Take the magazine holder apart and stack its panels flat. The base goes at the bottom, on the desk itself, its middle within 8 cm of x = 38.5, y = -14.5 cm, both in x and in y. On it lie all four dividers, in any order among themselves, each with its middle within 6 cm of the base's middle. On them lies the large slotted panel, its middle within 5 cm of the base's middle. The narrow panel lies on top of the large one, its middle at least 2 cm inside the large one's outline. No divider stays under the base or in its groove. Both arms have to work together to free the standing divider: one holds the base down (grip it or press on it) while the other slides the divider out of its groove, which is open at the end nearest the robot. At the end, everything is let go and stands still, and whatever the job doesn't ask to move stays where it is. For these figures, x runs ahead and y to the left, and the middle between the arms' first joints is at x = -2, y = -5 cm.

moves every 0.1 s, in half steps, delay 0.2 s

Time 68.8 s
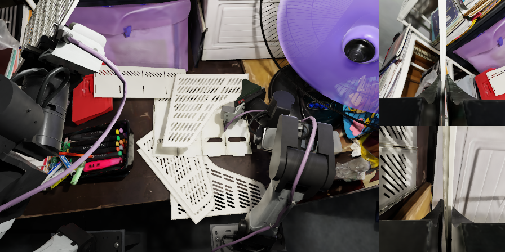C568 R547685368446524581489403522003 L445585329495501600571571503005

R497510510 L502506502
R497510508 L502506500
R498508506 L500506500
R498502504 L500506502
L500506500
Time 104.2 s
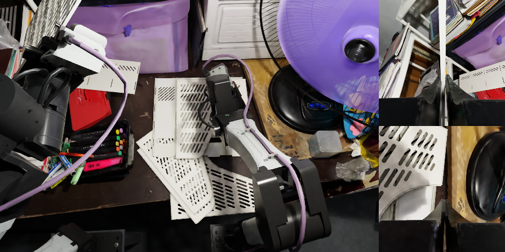C568 R543682348533562571581442513000 L445586329495501600570571503005

hold
hold
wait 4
R477494482500490494514
R455490462499480486508
R447486456501476482506
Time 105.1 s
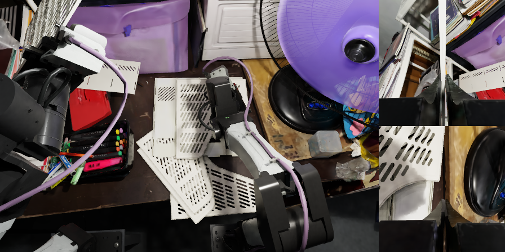C568 R544682346534562571579441513001 L445586329495501600570571503005

R446478454504474480504
R452478452504476476507
R455480454504478478505
R454480452502478476508
R456482448502478474507
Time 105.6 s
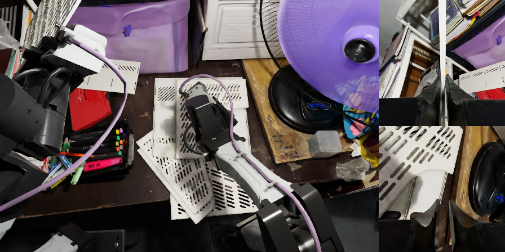C568 R533680337527559576570434526014 L445586329495501600570571503005

R460484451502480476505
R460486447500480474507
R458484447502480474507
R462486451502480474505
R464488445500480474508
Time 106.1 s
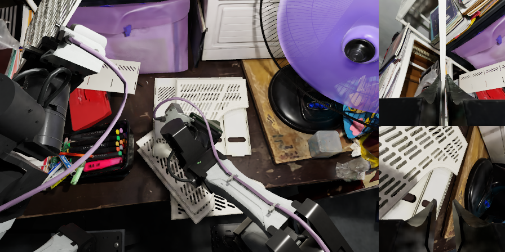C568 R519677326518554583553424538025 L445586329495501600570571503005

R466486443500480472507
R468488445502482474500
R473488442502482474508
R475488436504484476508
R481488438504486480505
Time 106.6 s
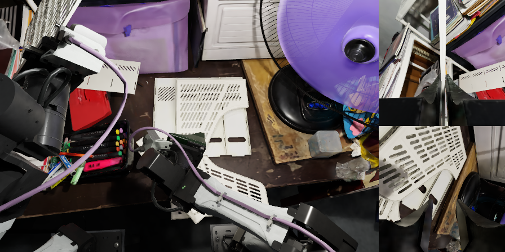C568 R508675316509551585534418546034 L445586329495501600570571503005

R485490433503490484510
R492490429505492488510
R492488425505494488507
R494490423505496490511
R500494422505498488510
